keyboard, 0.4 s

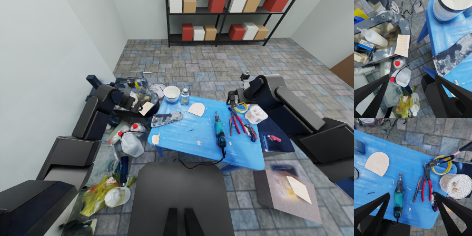R 313 406 326, -2 96 27, 100 0 7, 99. L -246 456 345, 16 93 34, 90 0 -43, 99. Base. Camera 568, 0 87 50, 100 0 0

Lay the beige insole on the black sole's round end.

B 19 8 0.0
